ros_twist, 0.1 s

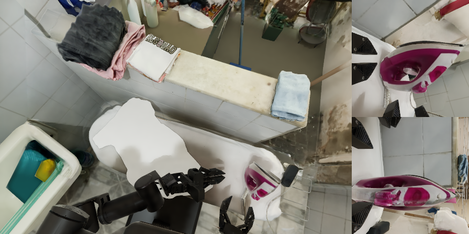R 230 -296 131, 97 -15 -18, -16 -99 -1, 88. L 304 -182 144, 44 -82 -37, -87 -28 -40, 14. Camera 233 13 1012, 29 10 -95, 33 -94 0

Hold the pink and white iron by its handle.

right_twist: {linear: {x: -0.003, y: -0.055, z: -0.045}, angular: {x: 0.01, y: 0.00, z: -0.03}}
right_gripper: {position: 0.088}
left_twist: {linear: {x: -0.005, y: -0.104, z: -0.009}, angular: {x: 0.02, y: -0.08, z: -0.17}}
left_gripper: {position: 0.007}
